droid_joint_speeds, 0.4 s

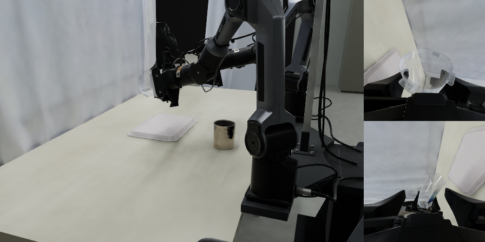R joints 55 79 -29 54 -44 52, 310 -93 241, 93 30 -22, -19 -11 -98, 95. L joints -38 100 -47 -25 -34 -71, 394 31 204, 86 -42 -30, 24 -19 95, 79. Camera -68 944 425, 36 -87 -32, -93 -38 -1

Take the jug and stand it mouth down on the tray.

[0.05, 0.06, -0.07, 0.07, -0.03, 0.21, 0.04, -0.02, 0.01, -0.02, -0.11, -0.01, -0.16, 0.48]
